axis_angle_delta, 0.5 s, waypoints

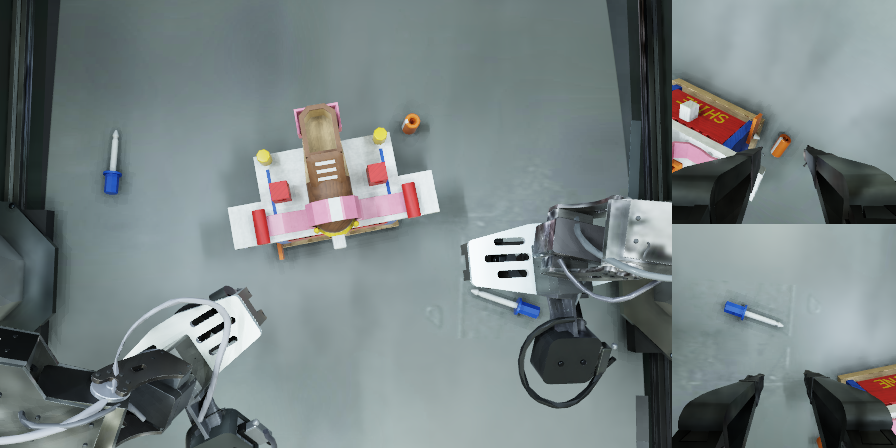R 21 -190 119, -12 9 -99, -3 100 9, 35. L -25 121 132, 23 -20 -95, -48 82 -29, 31. Camera 24 -4 714, 7 0 -100, 0 -100 -1

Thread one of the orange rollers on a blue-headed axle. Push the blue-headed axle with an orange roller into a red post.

right position: -3.9 -4.5 -2.6; rotation: -0.12 -0.06 0.99 45.8; gripper: 3.4
left position: 4.5 0.3 -5.6; rotation: 0.59 -0.50 -0.63 35.7; gripper: 3.1
